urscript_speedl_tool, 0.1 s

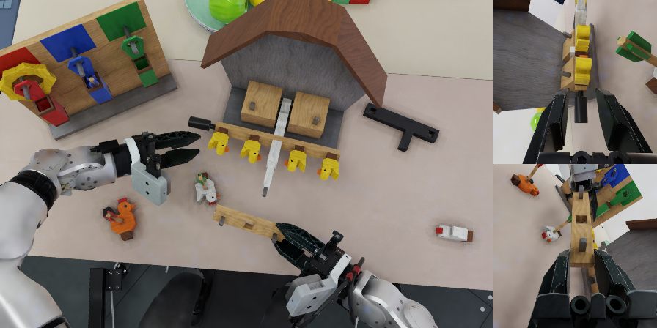R 50 695 63, -78 20 59, 26 -76 60, 22. L -86 724 208, 90 32 30, -13 85 -51, 28. Camera 820, 0 97 24, 100 0 0

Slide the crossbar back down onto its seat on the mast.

speedl(in_tool([-0.018, 0.062, -0.012, 0.18, -0.07, -0.42]), a=5) # right
rq_move(255) # right
speedl(in_tool([0.000, 0.000, 0.000, 0.00, 0.00, 0.00]), a=5) # left
rq_move(167) # left
